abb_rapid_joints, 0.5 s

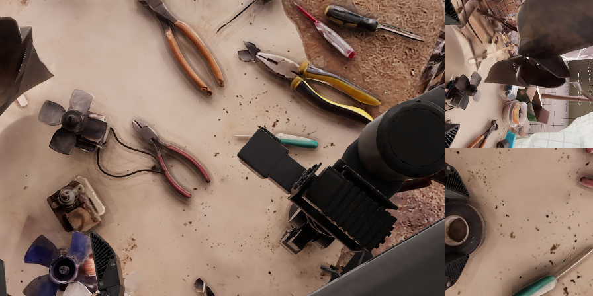R joints -52 -47 97 -133 -129 24 -82, 161 -90 13, 0 0 -100, 44 -90 -1, 69. L joints 72 10 8 -148 7 -2 -3, 267 230 178, 95 -13 -27, -14 -99 -3, 108. Camera 169 47 811, 17 -7 -98, -39 -92 0
T_ROB_R: MoveAbsJ [-51.8,-46.9,97.0,-133.1,-129.2,24.2,-81.7], vmax, fine, tool0;
T_ROB_R: g_MoveTo 68.7;
T_ROB_L: MoveAbsJ [71.6,10.2,7.7,-148.1,7.4,-1.7,-3.4], vmax, fine, tool0;
T_ROB_L: g_MoveTo 108.0;

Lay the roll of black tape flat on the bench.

T_ROB_R: MoveAbsJ [-51.8,-46.9,97.4,-132.9,-128.9,24.2,-81.6], vmax, fine, tool0;
T_ROB_R: g_MoveTo 88.6;
